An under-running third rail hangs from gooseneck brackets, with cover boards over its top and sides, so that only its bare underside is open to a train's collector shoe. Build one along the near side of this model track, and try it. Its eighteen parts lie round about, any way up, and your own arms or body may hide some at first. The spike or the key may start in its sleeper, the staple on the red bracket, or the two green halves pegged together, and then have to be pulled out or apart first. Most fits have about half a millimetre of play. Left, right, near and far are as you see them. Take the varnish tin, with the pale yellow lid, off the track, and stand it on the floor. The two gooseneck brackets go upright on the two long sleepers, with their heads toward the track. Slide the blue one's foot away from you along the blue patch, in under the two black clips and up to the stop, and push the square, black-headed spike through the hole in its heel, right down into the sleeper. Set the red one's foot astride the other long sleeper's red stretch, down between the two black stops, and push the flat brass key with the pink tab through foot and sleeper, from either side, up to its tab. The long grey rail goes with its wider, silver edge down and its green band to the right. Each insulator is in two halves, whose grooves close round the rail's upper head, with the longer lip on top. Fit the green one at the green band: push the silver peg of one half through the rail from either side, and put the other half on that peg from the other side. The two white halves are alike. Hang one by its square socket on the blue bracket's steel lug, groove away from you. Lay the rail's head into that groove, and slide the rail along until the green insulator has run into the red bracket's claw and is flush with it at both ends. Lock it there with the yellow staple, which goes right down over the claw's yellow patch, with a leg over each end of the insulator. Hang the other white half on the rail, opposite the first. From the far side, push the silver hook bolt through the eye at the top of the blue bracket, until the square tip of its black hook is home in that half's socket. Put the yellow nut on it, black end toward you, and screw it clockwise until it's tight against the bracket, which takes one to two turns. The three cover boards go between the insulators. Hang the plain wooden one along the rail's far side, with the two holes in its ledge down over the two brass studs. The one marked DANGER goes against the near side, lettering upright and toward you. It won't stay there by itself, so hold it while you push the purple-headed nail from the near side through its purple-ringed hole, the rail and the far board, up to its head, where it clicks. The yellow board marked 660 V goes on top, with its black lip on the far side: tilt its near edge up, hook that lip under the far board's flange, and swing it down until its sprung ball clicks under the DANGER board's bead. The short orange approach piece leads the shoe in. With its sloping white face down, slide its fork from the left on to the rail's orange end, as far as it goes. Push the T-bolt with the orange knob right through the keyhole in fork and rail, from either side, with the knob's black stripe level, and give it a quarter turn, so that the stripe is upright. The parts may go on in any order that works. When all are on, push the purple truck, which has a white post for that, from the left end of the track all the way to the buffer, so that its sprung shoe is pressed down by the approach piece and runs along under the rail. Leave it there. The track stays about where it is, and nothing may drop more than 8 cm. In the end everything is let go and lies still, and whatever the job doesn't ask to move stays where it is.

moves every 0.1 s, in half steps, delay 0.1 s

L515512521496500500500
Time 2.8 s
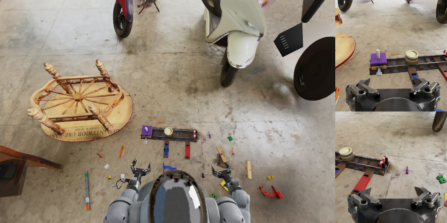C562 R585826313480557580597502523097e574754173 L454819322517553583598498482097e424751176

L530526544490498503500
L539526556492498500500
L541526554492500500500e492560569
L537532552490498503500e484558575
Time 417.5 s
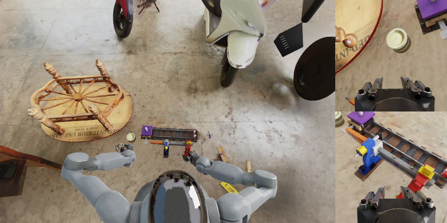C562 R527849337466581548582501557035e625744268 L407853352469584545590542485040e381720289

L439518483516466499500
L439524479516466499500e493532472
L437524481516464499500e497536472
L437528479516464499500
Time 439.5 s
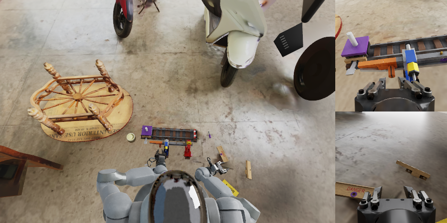C562 R619862318581551527537490408049e601773233 L482857354496567575599514492026e408764277

R543524488506524498500e439532485
R541530478504526498500
R551534479506532496500
R543526488506526496500e445524515
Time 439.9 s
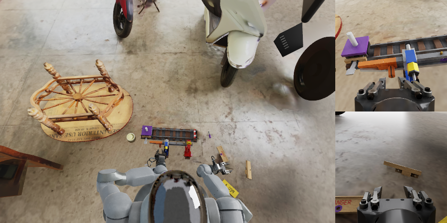C562 R630868316587548513518494402049e592778234 L482857354496567575599514492026e408764277

R541526484504524498500e439524515
R539536474504528500500
R543530482504526498500
R524516491502516498500
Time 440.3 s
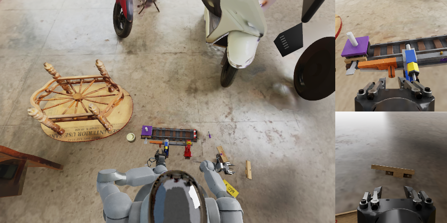C562 R639873314589546500501497400049e583781239 L482857354496567575599514492026e408764277

R517514489502512498500e467510516
R518516491502512500500e463510518
R515520485502514502500
R516514491502512500500
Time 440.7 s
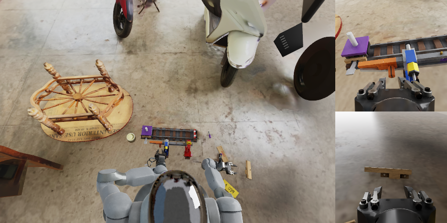C562 R644875312589545494493499400049e579783244 L482857354496567575599514492026e408764277

R512512491502510498500
R510510495502508498500
R508510494500506500500
R510510495500506500500
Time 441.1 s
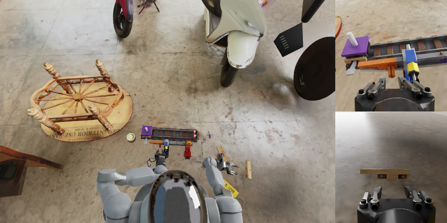C562 R646877311589544489488500401049e577783249 L482857354496567575599514492026e408764277

R512508495502506500500e481502519
R506506496e482502509
R496508492
R496504498
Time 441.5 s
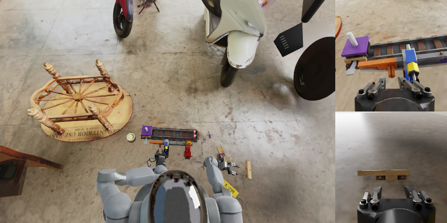C562 R648878310589544487485501401049e575783251 L482857354496567575599514492026e408764277

hold
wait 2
R522504499
R542508498500502500500
R552506493
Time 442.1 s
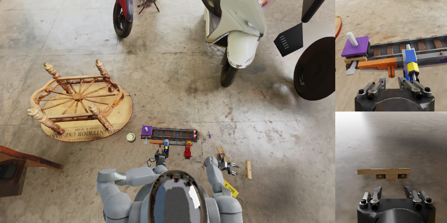C562 R651879311589544487485501401049e576782252 L482857354496567575599514492026e408764277

R542504494
R532506490
R526508493
R522508495
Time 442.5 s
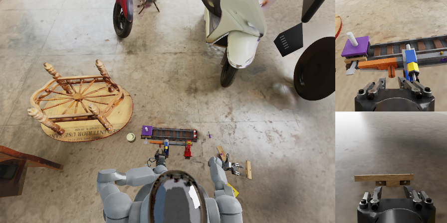C562 R658880310589544487485501401049e578781255 L482857354496567575599514492026e408764277

R518506495
R516504495
R516504495
R514504495
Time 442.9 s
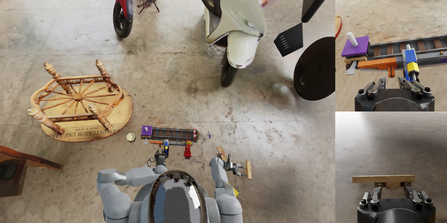C562 R661882310589544487485501401049e578781258 L482857354496567575599514492026e408764277

R512502495
R510502495
R508500498498502500460e493500510
R504498498498502500460e492500506
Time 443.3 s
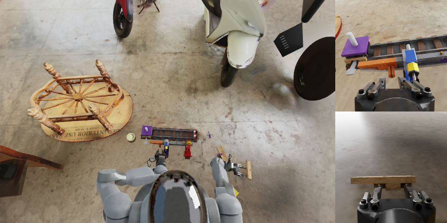C562 R663882309589543486485500401039e578780259 L482857354496567575599514492026e408764277

R498504498500502502462
R496504498500500500467
R496504498500500500467
R496504498500500502467
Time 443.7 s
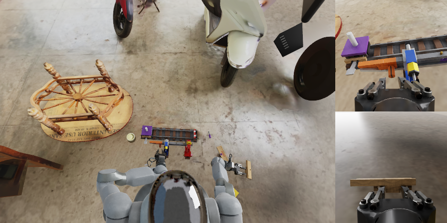C562 R663882309589543486484501401034e578780260 L482857354496567575599514492026e408764277

R496504498
R496504498
R496504498
R496504498
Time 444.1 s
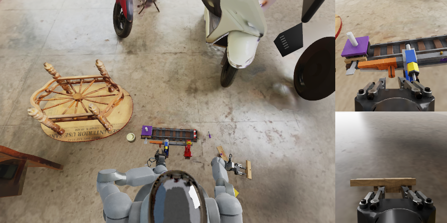C562 R663882309589544486484501401034e578781256 L482857354496567575599514492026e408764277

R496504498
R496504498
R496504498
R496504498
R496504498
R496504498
R490460507498498502490
R483416515498494504490
R479420549504486502490
R472448576506482504490
R458472572502482508490
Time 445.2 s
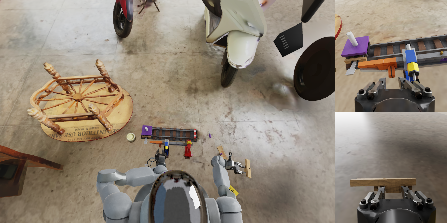C562 R657871315587548491491498400034e580782246 L482857354496567575599514492026e408764277

R474484539500488504490
R474484541500488504490
R465484550498486508490
R457482562501482510490
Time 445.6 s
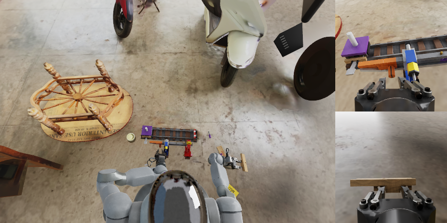C562 R649869324585553498500497400034e580782245 L482857354496567575599514492026e408764277

R472486544502488504490
R472486542500488504490
R465486550498484508490
R455480562500482508490
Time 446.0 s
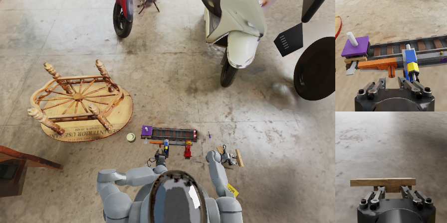C562 R641868332581559506510496401034e580782245 L482857354496567575599514492026e408764277

R474484543502488504490
R472486544502488506490
R465484552498486508490
R457480564500482508490
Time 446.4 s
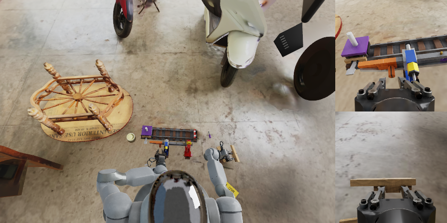C562 R634866341576563513520496402034e579782245 L482857354496567575599514492026e408764277

R474482545502488504490
R472486540500488504490
R462486548498484508490
R453480563501482510490e513494521
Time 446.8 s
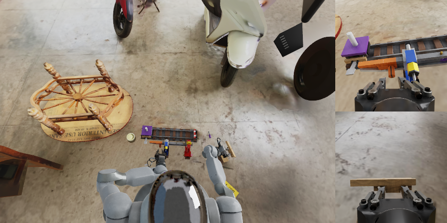C562 R626864350571568520531497405034e580782248 L482857354496567575599514492026e408764277

R472482544500488504490e515494517
R476480541500488504490
R464484544498484508490
R453478557498480508490
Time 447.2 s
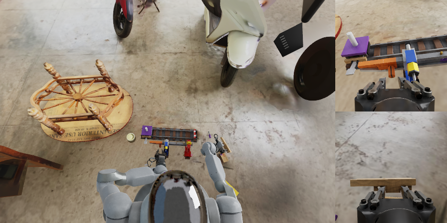C562 R617862359563573526540498409034e581781251 L482857354496567575599514492026e408764277

R472482540500488504490
R470482536500488504490
R456484540496482508490
R445478551499478510490
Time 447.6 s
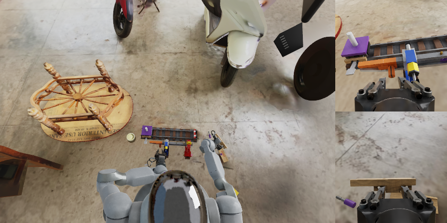C562 R608860366555577531551498414034e581781254 L482857354496567575599514492026e408764277

R468480536500486506490
R465482528498486506490e515492515
R452482535496482508490e515490521
R446474543496478506490
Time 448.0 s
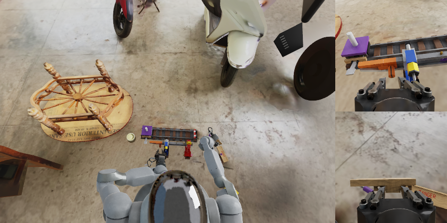C562 R597857373545582536561501421034e582780257 L482857354496567575599514492026e408764277

R444474537494476508490
R440476531495476510490
R445476529496480508490
R445476523496478508490
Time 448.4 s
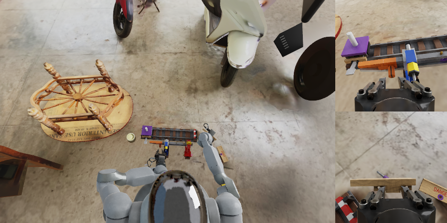C562 R584854378533586538573502432034e583778262 L482857354496567575599514492026e408764277

R437478519494476508490e530482528
R445478517494480506490e536476532
R455474512494478504490
R444478505492474506490
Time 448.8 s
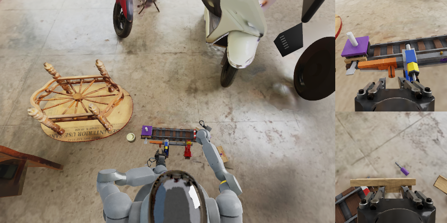C562 R570850380520591537583505444034e586775267 L482857354496567575599514492026e408764277

R448480505494478506490
R448478505492480506490e526476533
R440480499490478507490e530470538
R456480502494478502490
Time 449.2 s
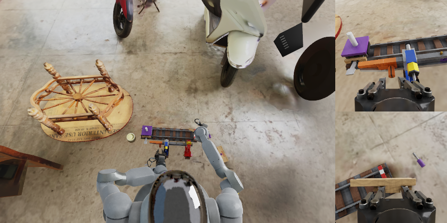C562 R556846380507594534591508459034e589772272 L482857354496567575599514492026e408764277

R452484497492478502490
R442482495490478505490
R448480499492478502490e535448558
R455488490490480501490e531442560
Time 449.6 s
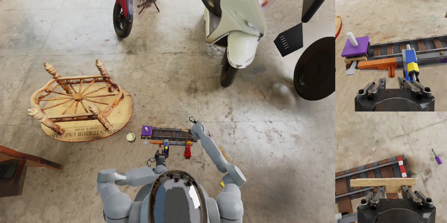C562 R542842378496596528596512473034e592765281 L482857354496567575599514492026e408764277

R453490486488480499490
R449490487486478499490
R447494477484482495490e490446567
R454498468481486487490
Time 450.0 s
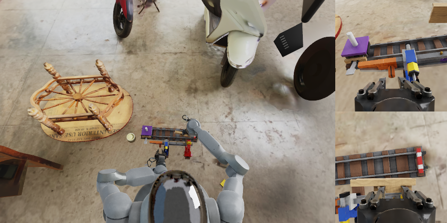C562 R530839374492598517598511486034e593756292 L482857354496567575599514492026e408764277

R452504462481488487490
R467502482492492494490
R489516487496496494490e493476524
R499528480494500492490e495474524
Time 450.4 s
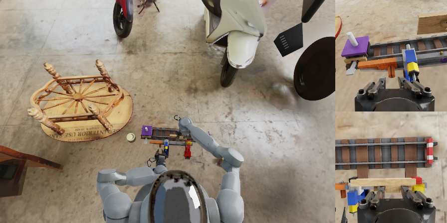C562 R521841368495600507599505491034e588751300 L482857354496567575599514492026e408764277

R501528482496498492490
R497524484496498494490
R502522492
R504522498e503474520
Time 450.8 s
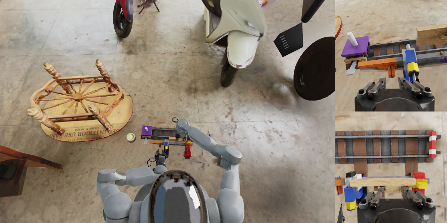C562 R520845365498600503600502492034e587748303 L482857354496567575599514492026e408764277

R508520502e507464524
R520516507
R518518503
R510518503
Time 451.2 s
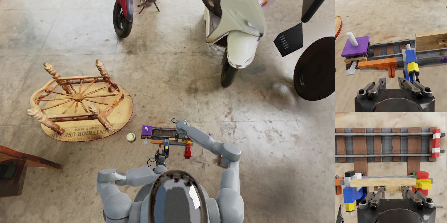C562 R520848365498600503600502492034e586745306 L482857354496567575599514492026e408764277

R508514504e501476516
R506508502e503474516
R516502505
R512504503
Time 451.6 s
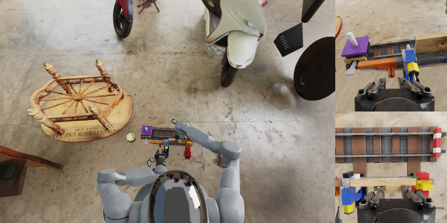C562 R519850364498600503600502492034e586743307 L482857354496567575599514492026e408764277

R508502504
R508502504
R508500504
R508500504
R508502504
R508502504
R508500504
R508500504
R508502504
R508502504
R508500504
R508500504
R508502504
R508502504
R508500504
R508500504
R508502504
R508502504
R508500504
R508500504
R508502504
R508502504
R510504503506500498490
R512506503508500498490
R512508499
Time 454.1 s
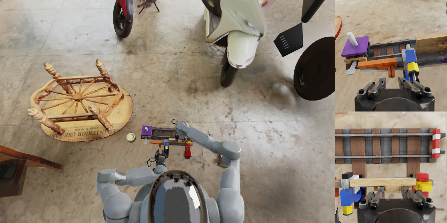C562 R520851365499600506600502492034e587742307 L482857354496567575599514492026e408764277

R510506501e505482510
R510506503e501476514
R512510503
R512514501
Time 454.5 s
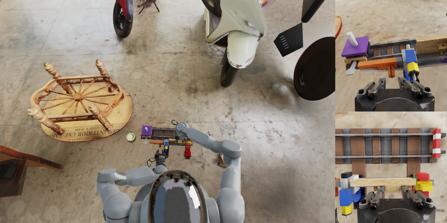C562 R520852365498600506600502492034e587740308 L482857354496567575599514492026e408764277

R508516502
R508512502e495488510
R506514502e495484512
R508516502
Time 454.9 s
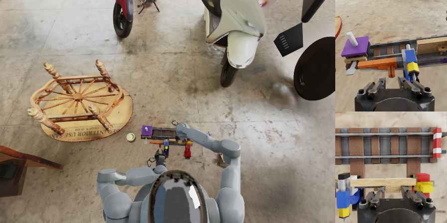C562 R520854365498600506600502492034e586740309 L482857354496567575599514492026e408764277

R508512502
R508510502
R508512502
R508512502e492488508
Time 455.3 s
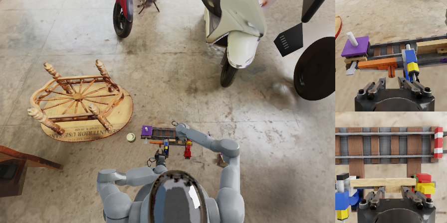C562 R520856365499600506600502492034e585739310 L482857354496567575599514492026e408764277

R508510502e493486510
R508510502
R508510502
R506508502
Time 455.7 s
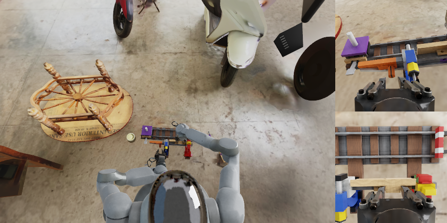C562 R520857365499600506600502492034e584737311 L482857354496567575599514492026e408764277

R508508502
R508508500e494490506
R508508500e494488508
R508508500
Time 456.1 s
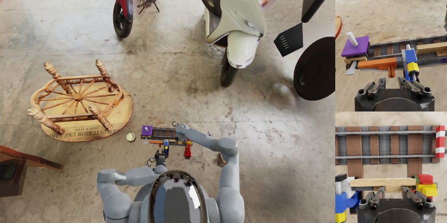C562 R520858365499600506600502492034e584737312 L482857354496567575599514492026e408764277

R508508498
R508508498
R508506498
R508506498
R508506498
R508506498
R508506500
R508506500
R508506498
R508506500
R508504500
R506504500
R506504502
R506504502500500498514
R506504502502500500510
